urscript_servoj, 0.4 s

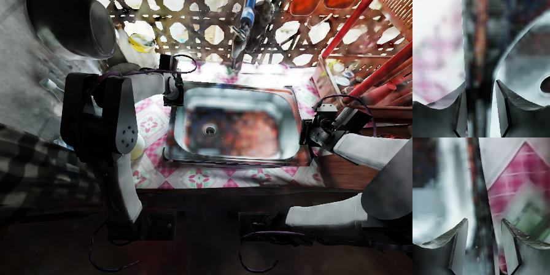R joints -35 98 42 8 -10 -27, 324 -418 9, 65 -23 -73, -13 -97 19, 44. L joints -8 125 88 -22 -3 -5, 492 146 3, 50 -1 -86, -3 -100 0, 33. Camera 56 7 558, 43 0 -90, 1 -100 1
servoj([-0.6142, 1.7052, 0.7382, 0.1369, -0.1802, -0.4787]) # right
rq_move(127) # right
servoj([-0.1432, 2.1891, 1.5336, -0.3922, -0.0591, -0.0948]) # left
rq_move(159) # left

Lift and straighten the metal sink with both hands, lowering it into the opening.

servoj([-0.6151, 1.7063, 0.7353, 0.1093, -0.1513, -0.4685]) # right
rq_move(107) # right
servoj([-0.1429, 2.1876, 1.5277, -0.3917, -0.0580, -0.0952]) # left
rq_move(100) # left
